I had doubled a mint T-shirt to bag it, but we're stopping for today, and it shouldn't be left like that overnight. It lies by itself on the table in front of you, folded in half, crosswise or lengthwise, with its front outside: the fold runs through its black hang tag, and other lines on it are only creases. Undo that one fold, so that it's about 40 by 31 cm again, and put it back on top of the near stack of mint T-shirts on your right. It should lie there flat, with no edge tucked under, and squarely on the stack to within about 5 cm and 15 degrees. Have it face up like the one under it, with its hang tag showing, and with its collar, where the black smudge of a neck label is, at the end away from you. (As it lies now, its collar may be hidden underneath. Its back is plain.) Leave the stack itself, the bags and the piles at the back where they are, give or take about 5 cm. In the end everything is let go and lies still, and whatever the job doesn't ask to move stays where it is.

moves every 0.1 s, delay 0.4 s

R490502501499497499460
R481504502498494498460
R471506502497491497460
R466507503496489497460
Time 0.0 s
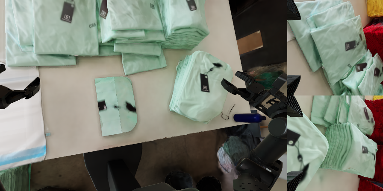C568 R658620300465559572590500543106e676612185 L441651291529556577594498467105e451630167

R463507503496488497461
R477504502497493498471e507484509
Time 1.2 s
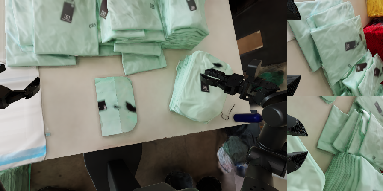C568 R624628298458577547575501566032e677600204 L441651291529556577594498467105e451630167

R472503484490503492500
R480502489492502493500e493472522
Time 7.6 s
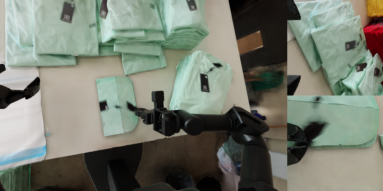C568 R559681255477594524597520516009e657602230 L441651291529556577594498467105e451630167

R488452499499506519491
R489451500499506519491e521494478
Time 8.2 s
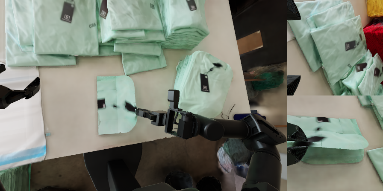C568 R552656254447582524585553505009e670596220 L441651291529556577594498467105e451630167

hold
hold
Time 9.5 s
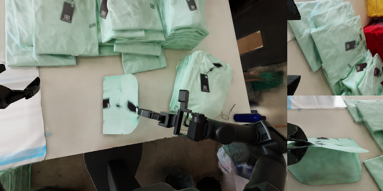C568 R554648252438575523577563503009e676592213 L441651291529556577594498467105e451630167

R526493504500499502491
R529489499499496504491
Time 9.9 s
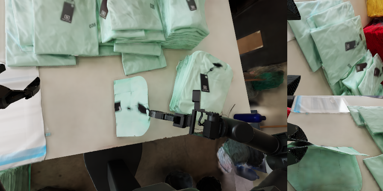C568 R566643252433572521574567507009e683582201 L441651291529556577594498467105e451630167

R526492503501499502491
R530489500500496504491
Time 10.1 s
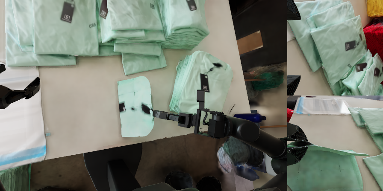C568 R571641250430569517571570509009e685579196 L441651291529556577594498467105e451630167

R537489504500497503491
R526491505
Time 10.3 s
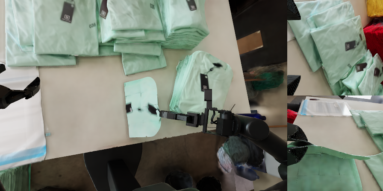C568 R577639251429569517570570510009e687575192 L441651291529556577594498467105e451630167

R526492505501498501491
R531490504501496502491
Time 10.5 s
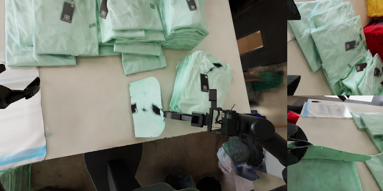C568 R582637250426566513567573512009e687573188 L441651291529556577594498467105e451630167

R537489508500498502491
R526491506
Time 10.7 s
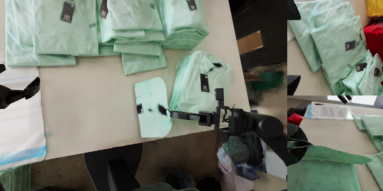C568 R588635251425565513566574513009e688571185 L441651291529556577594498467105e451630167

R526492508501498501491
R531491507501496501491
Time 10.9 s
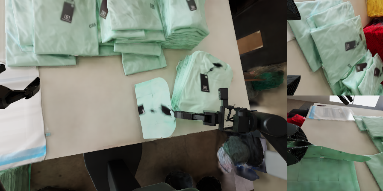C568 R594633250423563510564575515009e688570184 L441651291529556577594498467105e451630167

R535490511501497501491
R524492509
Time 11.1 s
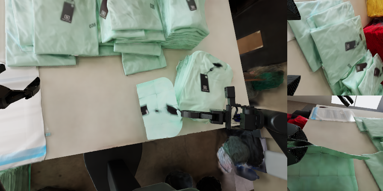C568 R600631251423563509563576515009e688569183 L441651291529556577594498467105e451630167

R524492510500499500491
R529491509500497500491
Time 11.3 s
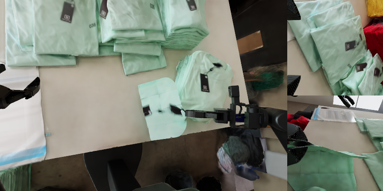C568 R606630252422562506562576518009e688569183 L441651291529556577594498467105e451630167

R534490513501497500491
R523492510
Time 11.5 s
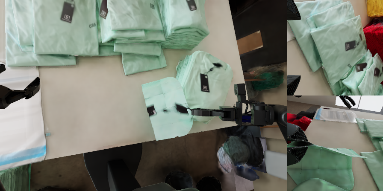C568 R612628253421561506561577519009e688569184 L441651291529556577594498467105e451630167

R523493511502498499491
R530495511502497498491
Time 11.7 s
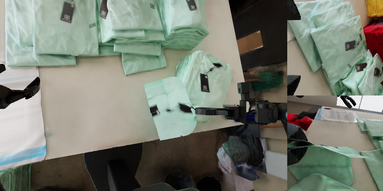C568 R618627254421562503561577520009e688570186 L441651291529556577594498467105e451630167

R532493513503497498491
R521494509502498498491
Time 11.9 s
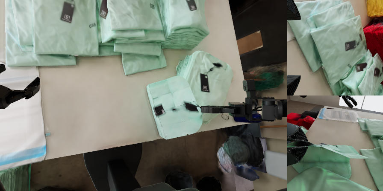C568 R623626256421562502561577521009e688570188 L441651291529556577594498467105e451630167

R521497508502498496491
R530499511504498495491
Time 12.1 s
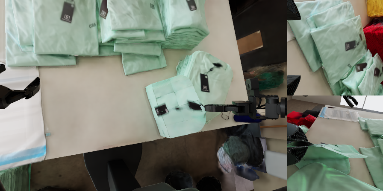C568 R630625258422563501561575524009e687570190 L441651291529556577594498467105e451630167

R532499512504498494491
R522499509503498496491
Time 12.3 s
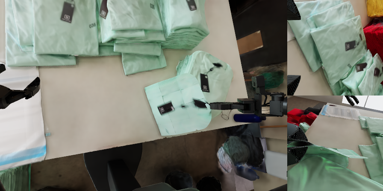C568 R635624260423564501562574526009e687570191 L441651291529556577594498467105e451630167

R521502509504498495491
R529506511505498492491
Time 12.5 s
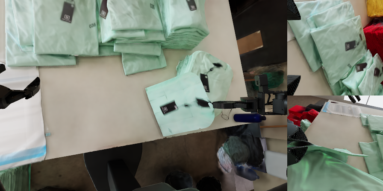C568 R642624262426567501565571529009e687570192 L441651291529556577594498467105e451630167

R532506511505498491491
R522504508504499494491
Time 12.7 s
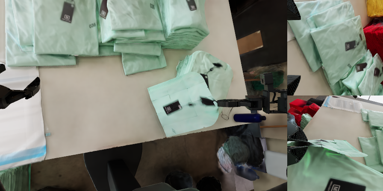C568 R647624264428570501567568532009e687570192 L441651291529556577594498467105e451630167

R522504508504499493491
R531506510506499490491
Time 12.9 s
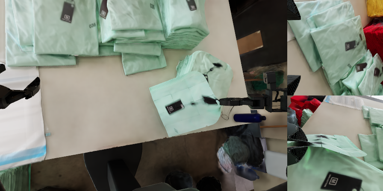C568 R653625266433574503570562535009e687570192 L441651291529556577594498467105e451630167

R534507511506498490491
R524505507504499494491
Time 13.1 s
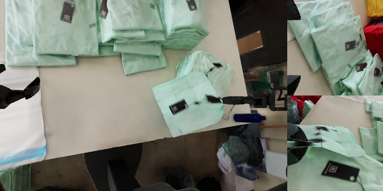C568 R658626268437577504572557538009e687570192 L441651291529556577594498467105e451630167

R522506507504499494491
R531508510505499491491
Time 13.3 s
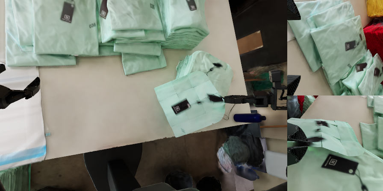C568 R664627270442581507576550542009e687570192 L441651291529556577594498467105e451630167

R535508511505499489491
R523506507503500493491
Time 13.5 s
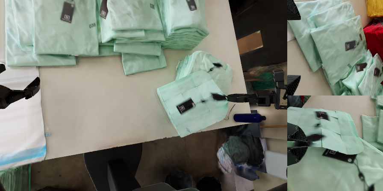C568 R669628271446584509578545544009e687570191 L441651291529556577594498467105e451630167

R522505509504498493491
R529506514506497491491
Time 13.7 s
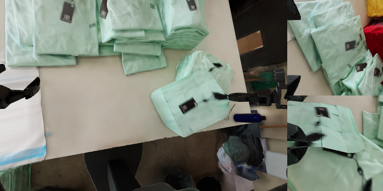C568 R675630274452587512580538547009e687570191 L441651291529556577594498467105e451630167

R532506516507497490491
R531504520507496489491
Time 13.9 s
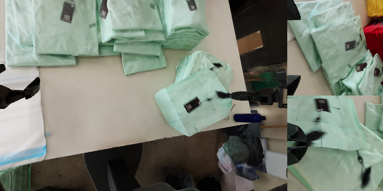C568 R680631275457589514581531549009e687570191 L441651291529556577594498467105e451630167

R527503524507494489491
R520502522506495491491
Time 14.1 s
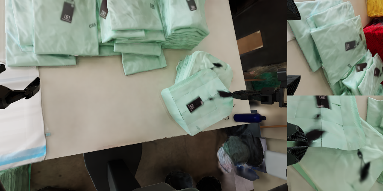C568 R686632278462591517582524553009e687571191 L441651291529556577594498467105e451630167

R516500524506494492491
R514497530507491491491
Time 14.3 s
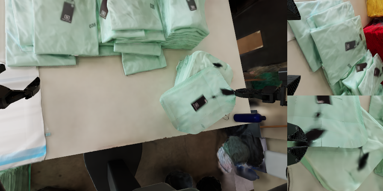C568 R693632282469593521582514556009e687571192 L441651291529556577594498467105e451630167

R510497526505492493491e495513516
R507495527505492493491e494514518
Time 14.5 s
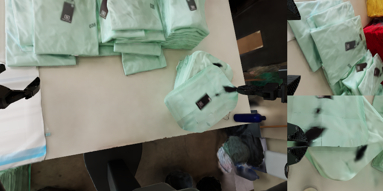C568 R697632287475594524580506560009e686572194 L441651291529556577594498467105e451630167

R504497532506491493491
R502496529505492494491
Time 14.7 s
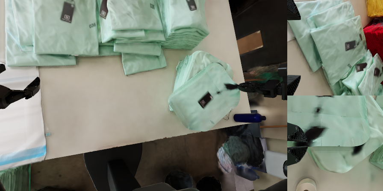C568 R700632293479594528575497566009e686573197 L441651291529556577594498467105e451630167

R501495529505491494491
R501494534506489493491
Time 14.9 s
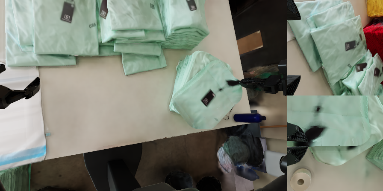C568 R702630299483594530571490570009e684575201 L441651291529556577594498467105e451630167

R499496528505491495491
R491500526504490496491
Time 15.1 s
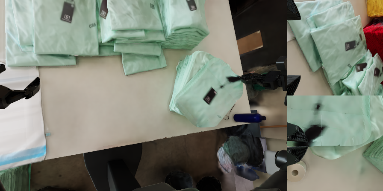C568 R702630305486594532565484574009e683577205 L441651291529556577594498467105e451630167

R486504529504488495491
R485505525503490496491
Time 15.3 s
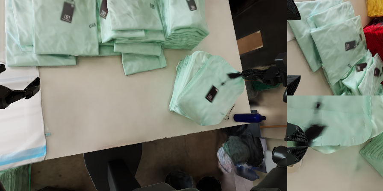C568 R703629312488593535558478579009e681578209 L441651291529556577594498467105e451630167

R482507519501491497491
R480509517501490498491
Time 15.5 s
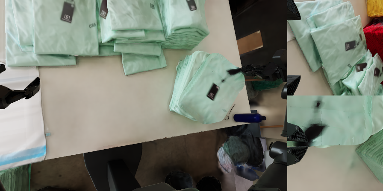C568 R702628316489592537551473582009e678579213 L441651291529556577594498467105e451630167

R479510516501491499491
R490506508500496499491
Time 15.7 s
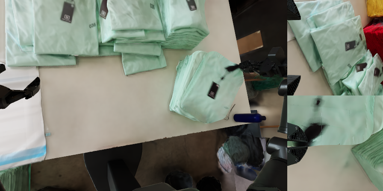C568 R698630322488592538543470585009e676580217 L441651291529556577594498467105e451630167

R492504506500496499491
R490505507500495499491
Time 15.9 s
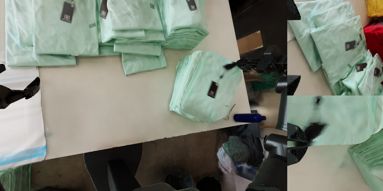C568 R693631326487592538536469588009e674580220 L441651291529556577594498467105e451630167

R489505507500496499491
R492504506500497499491
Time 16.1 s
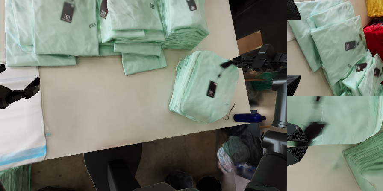C568 R691633328486592537532469589009e672581222 L441651291529556577594498467105e451630167

R494503505
R494503505500498499491
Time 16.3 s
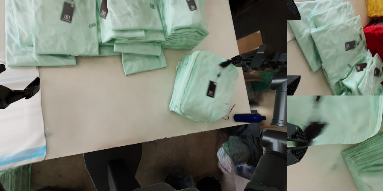C568 R689634329485592537529468590009e671581224 L441651291529556577594498467105e451630167

R494503505500497499491
R494503505
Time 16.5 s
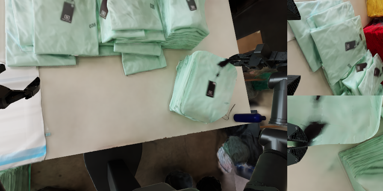C568 R687635330485592537526468591009e670581225 L441651291529556577594498467105e451630167

R496502504500498500491
R497501503
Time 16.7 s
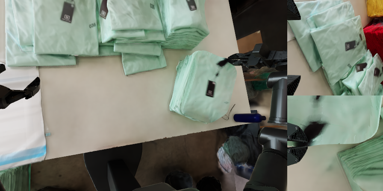C568 R686635331485592536525468591009e669581226 L441651291529556577594498467105e451630167

hold
hold
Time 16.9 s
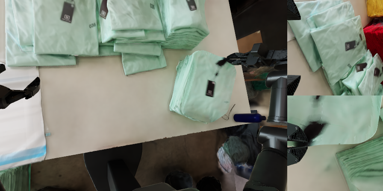C568 R685636332484592536523468592009e668581227 L441651291529556577594498467105e451630167

hold
R501500500500500499523
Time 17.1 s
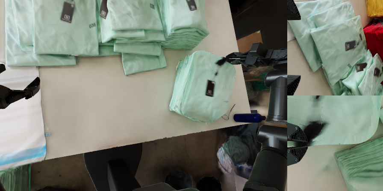C568 R684636332483592536522468592009e668581228 L441651291529556577594498467105e451630167

R500500500500500499523
R500500500500500500519
